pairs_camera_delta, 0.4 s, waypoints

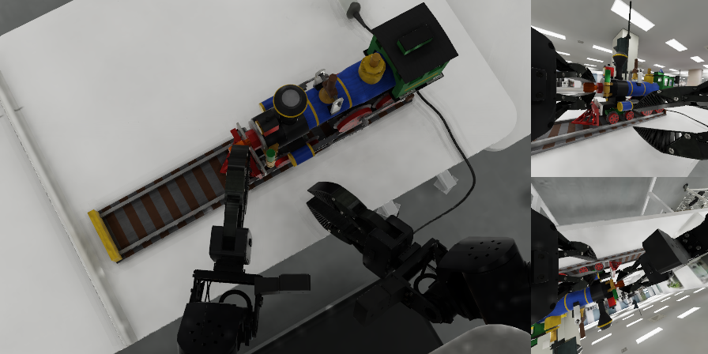R 83 32 1051, -70 -52 48, 1 -69 -72, 29. L -38 -33 1017, 9 -96 27, 6 27 96, 26. Camera 1101, 0 -21 -98

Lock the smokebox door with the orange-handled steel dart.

R: position x=+0 y=+0 z=-1 rotation rx=+0.0 ry=+0.1 rz=+0.0 grip=+1 | L: position x=+1 y=+2 z=+2 rotation rx=+4.2 ry=-2.8 rz=+0.6 grip=-26
